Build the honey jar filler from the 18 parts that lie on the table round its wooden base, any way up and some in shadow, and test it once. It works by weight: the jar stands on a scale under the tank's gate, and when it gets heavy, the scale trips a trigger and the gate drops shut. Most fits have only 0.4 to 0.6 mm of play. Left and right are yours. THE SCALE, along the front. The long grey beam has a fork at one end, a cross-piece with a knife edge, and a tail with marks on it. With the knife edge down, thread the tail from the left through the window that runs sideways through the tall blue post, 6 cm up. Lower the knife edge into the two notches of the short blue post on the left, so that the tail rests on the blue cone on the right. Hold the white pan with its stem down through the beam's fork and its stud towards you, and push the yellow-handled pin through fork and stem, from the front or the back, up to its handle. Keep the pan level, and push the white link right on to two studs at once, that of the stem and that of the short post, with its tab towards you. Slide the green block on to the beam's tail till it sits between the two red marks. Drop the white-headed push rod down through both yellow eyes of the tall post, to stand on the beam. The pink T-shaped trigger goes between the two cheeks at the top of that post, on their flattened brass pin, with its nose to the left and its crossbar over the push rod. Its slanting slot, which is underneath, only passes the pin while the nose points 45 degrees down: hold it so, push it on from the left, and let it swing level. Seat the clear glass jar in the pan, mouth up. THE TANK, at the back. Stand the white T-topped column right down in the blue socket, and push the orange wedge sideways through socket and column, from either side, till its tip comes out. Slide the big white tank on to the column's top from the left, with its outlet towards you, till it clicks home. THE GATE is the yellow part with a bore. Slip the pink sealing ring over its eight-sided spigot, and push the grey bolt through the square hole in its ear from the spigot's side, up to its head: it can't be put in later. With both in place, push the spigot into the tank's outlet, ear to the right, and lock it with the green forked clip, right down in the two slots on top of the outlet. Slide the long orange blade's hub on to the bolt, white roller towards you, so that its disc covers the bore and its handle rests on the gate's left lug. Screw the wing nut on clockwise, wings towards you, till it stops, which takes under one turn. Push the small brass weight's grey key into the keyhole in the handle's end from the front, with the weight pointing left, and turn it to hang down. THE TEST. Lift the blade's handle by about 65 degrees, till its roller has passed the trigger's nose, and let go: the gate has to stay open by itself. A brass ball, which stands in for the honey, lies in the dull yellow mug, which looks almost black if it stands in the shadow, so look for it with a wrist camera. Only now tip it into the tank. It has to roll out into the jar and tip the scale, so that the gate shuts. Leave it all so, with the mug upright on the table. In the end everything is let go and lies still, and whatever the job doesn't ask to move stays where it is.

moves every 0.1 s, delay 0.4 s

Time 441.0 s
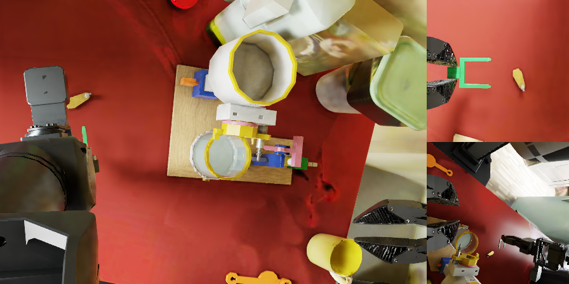C569 R604634219432573495482490598023e674571142 L517699243525597504595474518019e482557215

L509469525505473471490e442521473
L508468525505473469490e444529471
L507466526505472468490e447537469
L506467522504472467490e452544468
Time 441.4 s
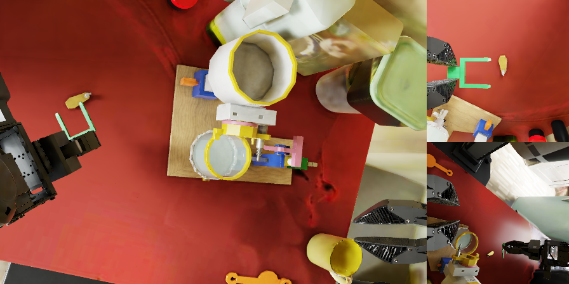C569 R604634219432573495482490598023e674571142 L522688254556579527564439547019e458562206

L507467520504473467490e459551469
L507469517502474467490e467557471
L510470513501475466490e475562473
L512473510500476467490e484567476
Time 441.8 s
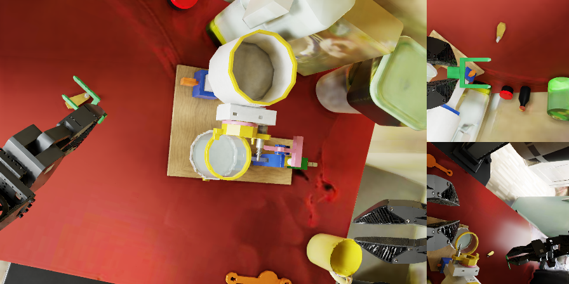C569 R604634219432573495482490598023e674571142 L524674264568547557509418556019e439577195

L516476505498478467490e493569480
L521476501497481468490e503568484
L525478497496483470490e511567488
L528478495495485471490e519564492
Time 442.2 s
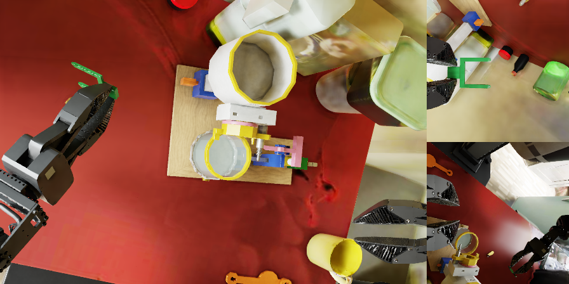C569 R604634219432573495482490598023e674571142 L527664269559519578459424550019e430597186

L533478492494488472490e525560496
L535478489494491474490e530554499
L537477487494493476490e534548502
L537477485493495479490e536542504
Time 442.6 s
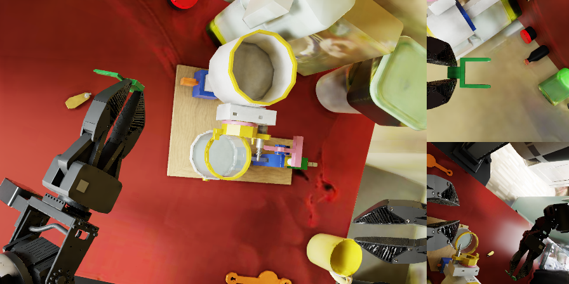C569 R604634219432573495482490598023e674571142 L537654269539501592417457536019e435626181

L537476484494497481490e537536505
L534476484495498483490e535530505
L531479484495499486490e533524505
L526481486496500488490e528518505
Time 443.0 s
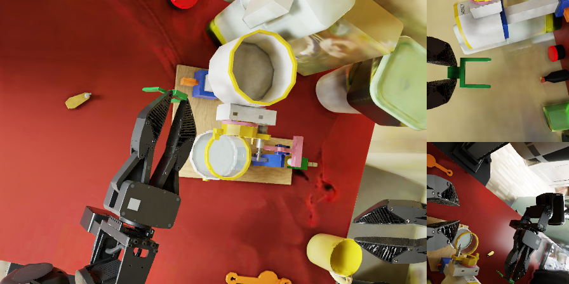C569 R604634219432573495482490598023e674571142 L550645264530499596405488529019e447644181

L521483488497501491490e523513504
L515488491498501493490e517509503
L509492494499500496490e511505502
L504497498e505502501
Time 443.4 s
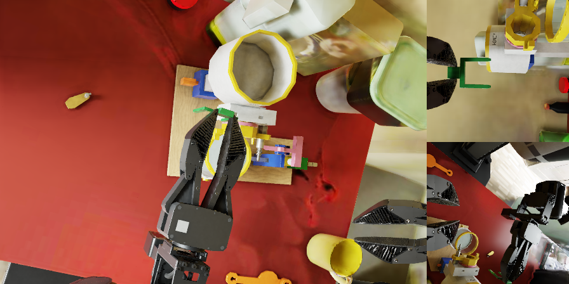C569 R604634219432573495482490598023e674571142 L562638258528500596404507528019e458654183

hold
hold
hold
hold
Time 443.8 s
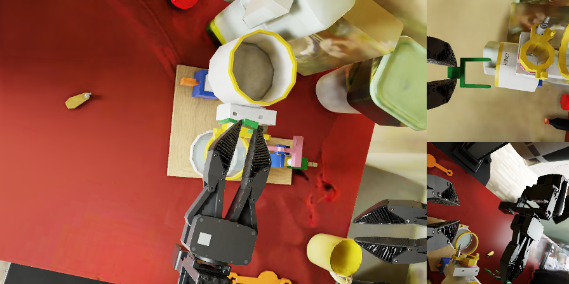C569 R604634219432573495482490598023e674571142 L565635256528500596405512528019e463656184

L502505503499498501490e506501504
L510514510498494503490e522503516
L522521515499490505490e540503529
L532519514501489508490e552498536
L533510509503490509490e551493535
L525502504504494507490e536492525
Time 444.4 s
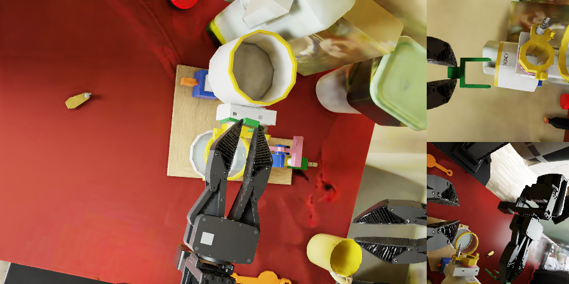C569 R604634219432573495482490598023e674571142 L566637258524502597403511524019e468656187

L513500501503498503490e516495511
L504501500
hold
hold
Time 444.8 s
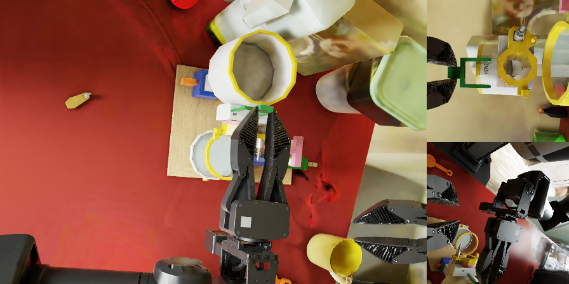C569 R604634219432573495482490598023e674571142 L576642262510501600400501510019e482656197

hold
hold
L499500500
L499500499
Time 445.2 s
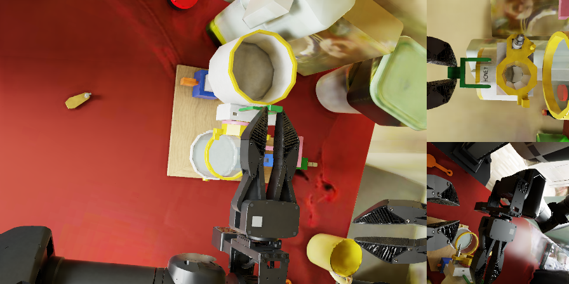C569 R604634219432573495482490598023e674571142 L577642262509500600400500509019e485656198

L499501498501500500490
L499501497e499509488
L500503498e499510486
L500503497500500500490
L499501498
L500502497501501500490
L500502497e498507489
L500503498e500508487
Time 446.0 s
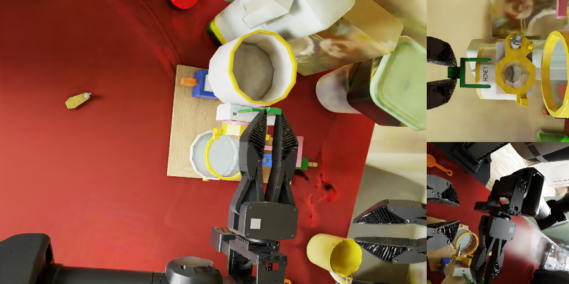C569 R604634219432573495482490598023e674571142 L577642261509498600400500509019e485657196

L499503499
L499502500
hold
L500502500
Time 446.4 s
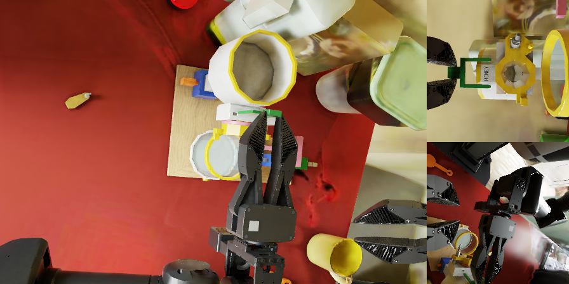C569 R604634219432573495482490598023e674571142 L577643260510497599400499510019e485659194

L500502500e501506491
L500503500e501506489
L500504500
L500503500
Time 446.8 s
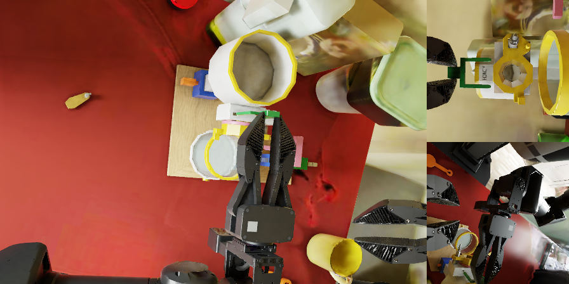C569 R604634219432573495482490598023e674571142 L577643260510497599400500510019e485660191

L500503500
L500503500
L500503500
L500503500
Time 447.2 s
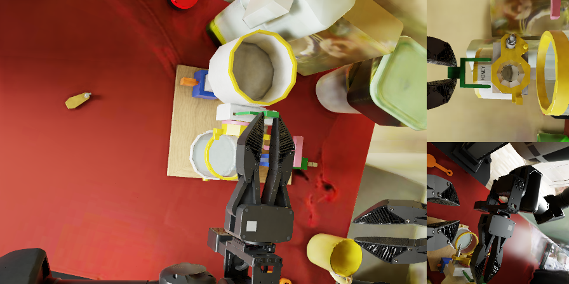C569 R604634219432573495482490598023e674571142 L577644260510497599400500510019e485661190

L500503500e501504493
L500503500e501504492
L500504500
L500503500
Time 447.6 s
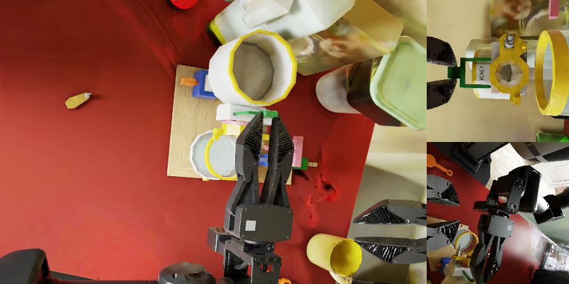C569 R604634219432573495482490598023e674571142 L577645260510497599400500510019e485662189

L500503500
L500503500
L500504500
L500504500
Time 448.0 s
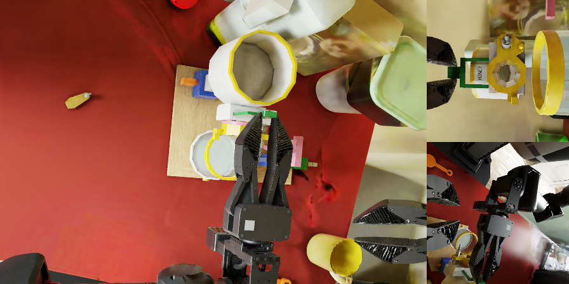C569 R604634219432573495482490598023e674571142 L577646260510497599400500510019e485662187

L501504500
L500504500
L500504500
L500504499
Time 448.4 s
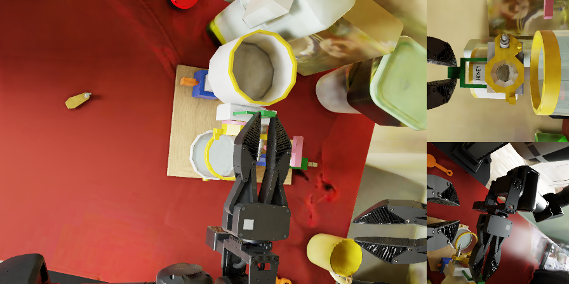C569 R604634219432573495482490598023e674571142 L577647260510497599400500510019e485663187

L500504500
L500504500
L500504500
L500504500
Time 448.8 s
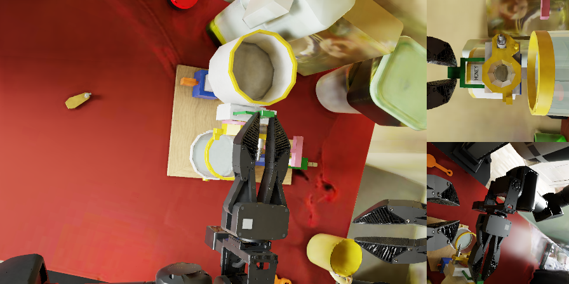C569 R604634219432573495482490598023e674571142 L577647260510497599400500510019e485663187

L500504500
L500504500
L500505499
L500504499
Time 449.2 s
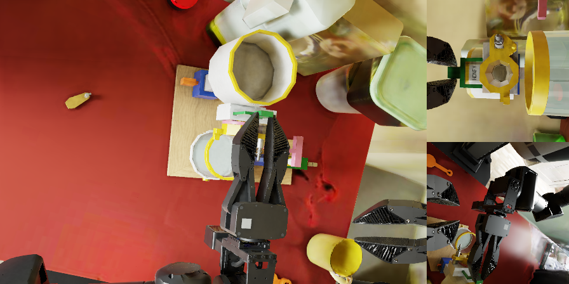C569 R604634219432573495482490598023e674571142 L577648260510497599400500510019e485663187

L500504500
L500504500
L500505500
L500505500
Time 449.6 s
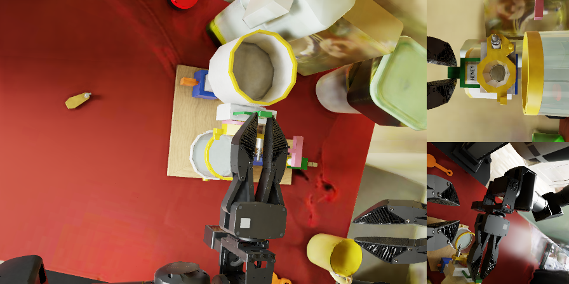C569 R604634219432573495482490598023e674571142 L577649260510497599400500510019e485663186

L500504500
L500504500
L500504500
L500504500
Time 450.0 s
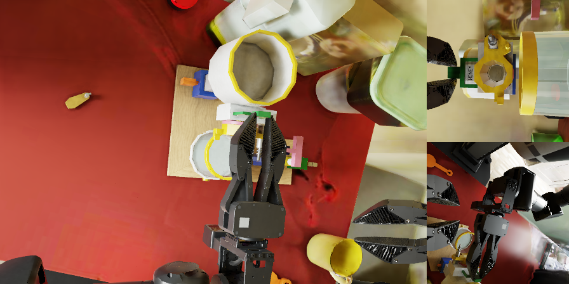C569 R604634219432573495482490598023e674571142 L577650260510497599400500510019e485663186

L500504499
L500504499
L500505500
L500504500
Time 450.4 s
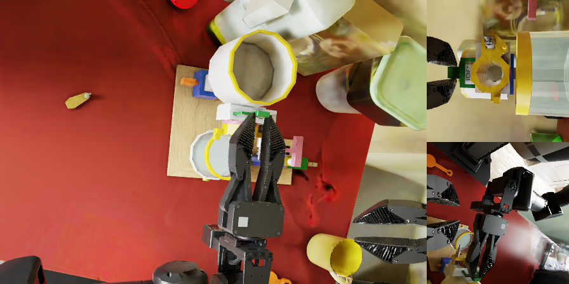C569 R604634219432573495482490598023e674571142 L577651261510497599400500510019e485663186

L500504500
L500504500
L500505500
L500504499
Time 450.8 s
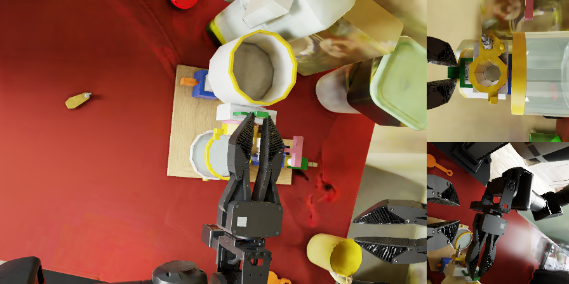C569 R604634219432573495482490598023e674571142 L577652260510497599400500510019e485663186

L500504499
L500504500
L500505500
L500504500
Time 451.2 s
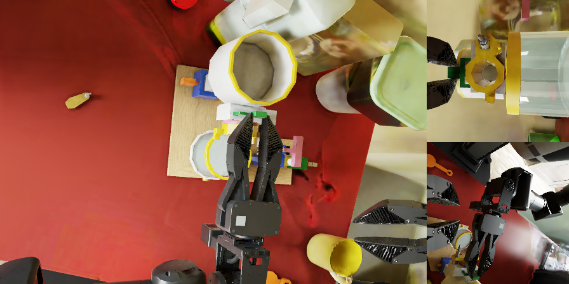C569 R604634219432573495482490598023e674571142 L577653260510497599400500510019e485663185

L500504500
L500504500
L500504499
L500504499
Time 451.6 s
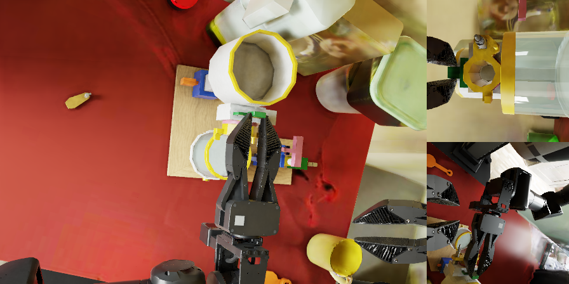C569 R604634219432573495482490598023e674571142 L577654261510497599400500510019e485663185

L500504500
L500504500
L500504500
L500504500
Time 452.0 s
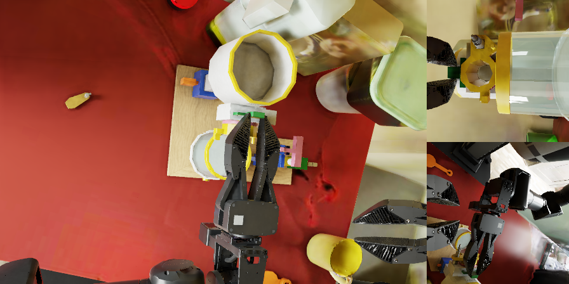C569 R604634219432573495482490598023e674571142 L577655261510497599400500510019e485664185

L500503499
L500502499
hold
hold
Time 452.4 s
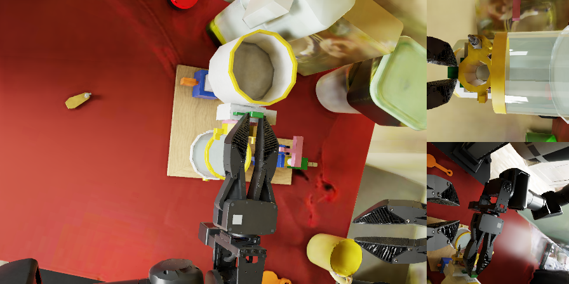C569 R604634219432573495482490598023e674571142 L577656261510497599400500510019e485664185

hold
L500501500501500500517
L500501500501500500517
L500502500500500500515
L500500500500500500507
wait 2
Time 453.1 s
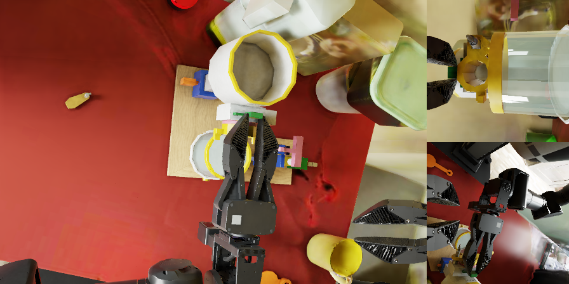C569 R604634219432573495482490598023e674571142 L577656260510496599400500510029e484664184

hold
hold
L500500495
L499500489
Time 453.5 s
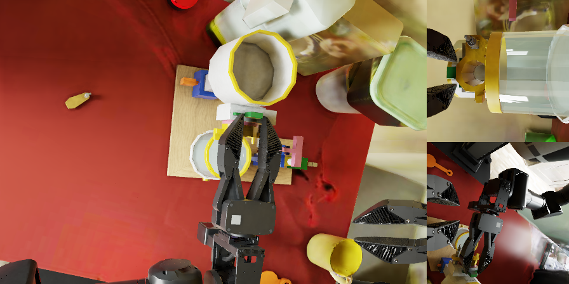C569 R604634219432573495482490598023e674571142 L577656260510496599400500510035e484664184

L497489479
L495478473
L490465488
L484461506
L486471511
L493487505
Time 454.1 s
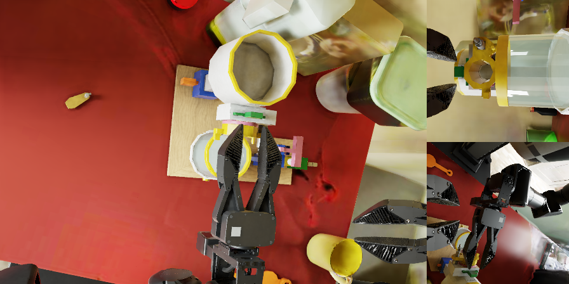C569 R604634219432573495482490598023e674571142 L575651253510497599400499510035e483663184

hold
hold
hold
hold
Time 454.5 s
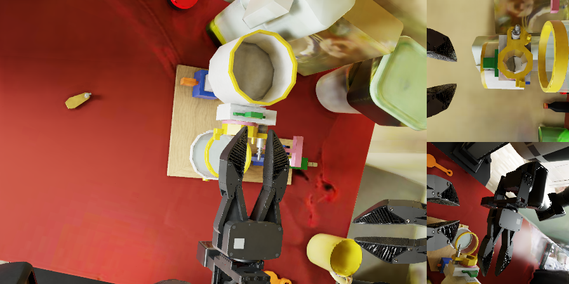C569 R604634219432573495482490598023e674571142 L571643255510496599400500510035e481662186

L498500502498499498500e501501500
L494501508495497494500e503502499
L487501517491494487500e506503497
L479505525487491481500e509504495
L471510531483487476500e511505494
L465516533479485472500e513506492
L459521532477482468500e514506491
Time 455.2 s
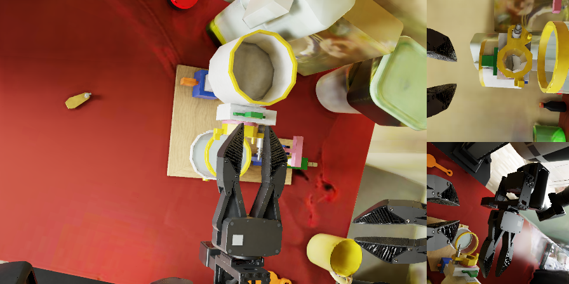C569 R604634219432573495482490598023e674571142 L569643258506503600401509506035e482663185

L454528529475480466500e513506490
L454535523473479465500e513506489
L455540515473479465500e512506488
L459542507474479466500e511506488
